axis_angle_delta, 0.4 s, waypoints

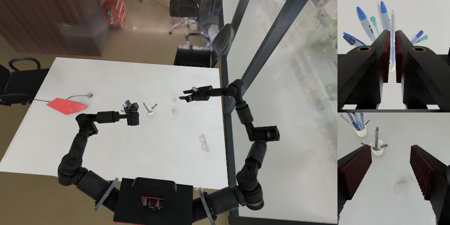R 609 -88 362, 31 68 -67, 91 -43 -1, 47. L 593 316 159, 50 31 -81, 58 -82 5, 5. Camera -91 -42 1367, 48 3 -88, 10 -99 2

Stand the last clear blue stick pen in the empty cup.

right position: 0.2 -0.1 0.2; rotation: -0.71 0.61 -0.35 0.2; gripper: 4.9
left position: 0.0 0.0 -0.5; rotation: -0.26 0.68 0.68 0.2; gripper: 0.0
